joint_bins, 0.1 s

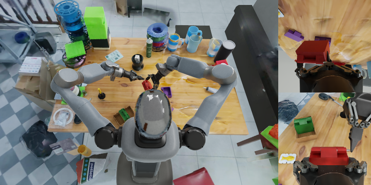R joints -127 -58 80 87 66 0 -54, 449 -1 153, -21 58 -79, 94 34 0, 94. L joints 121 49 -64 -91 84 10 -45, 499 26 192, 5 -87 -49, 99 12 -11, 0. Camera -190 39 1229, 48 2 -88, 2 -100 -1

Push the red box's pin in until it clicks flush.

128 128 128 128 128 128 127 131 127 127 129 125 129 128 129 0
